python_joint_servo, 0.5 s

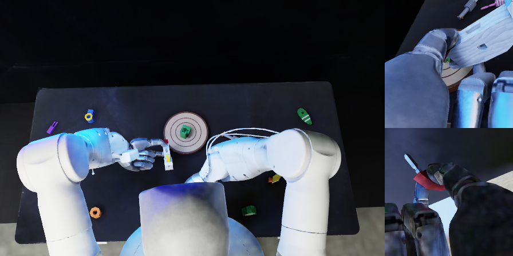R joints 115 -7 -61 100 -121 -35 26, 253 -29 52, -3 -2 -100, 41 -91 1, 8, tips -41 -86 196, -41 -102 197, -26 -75 100, -5 -78 94, 13 -85 83. L joints 119 -15 -86 90 86 26 -22, 424 90 113, 14 -99 -10, -37 4 -93, 33, tips -44 76 196, -46 121 198, -25 77 99, -4 79 94, 15 84 84. Camera 67 -8 1231, 36 0 -93, -1 -100 -1
right.servo_j([2.007, -0.130, -1.073, 1.741, -2.114, -0.611, 0.452])
right.gripper.move(0.008)
right.move_thumb(-0.041, -0.086, 0.196)
right.move_index(-0.041, -0.102, 0.197)
right.move_middle(-0.026, -0.075, 0.100)
right.move_ring(-0.005, -0.078, 0.094)
right.move_little(0.013, -0.085, 0.083)
left.servo_j([2.076, -0.260, -1.494, 1.574, 1.500, 0.454, -0.392])
left.gripper.move(0.033)
left.move_thumb(-0.044, 0.076, 0.196)
left.move_index(-0.046, 0.121, 0.198)
left.move_middle(-0.025, 0.077, 0.099)
left.move_ring(-0.004, 0.079, 0.094)
left.move_little(0.015, 0.084, 0.084)

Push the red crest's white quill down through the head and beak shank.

right.servo_j([2.086, -0.168, -1.061, 1.833, -2.126, -0.582, 0.395])
right.gripper.move(0.000)
left.gripper.move(0.000)
left.move_index(-0.045, 0.120, 0.198)
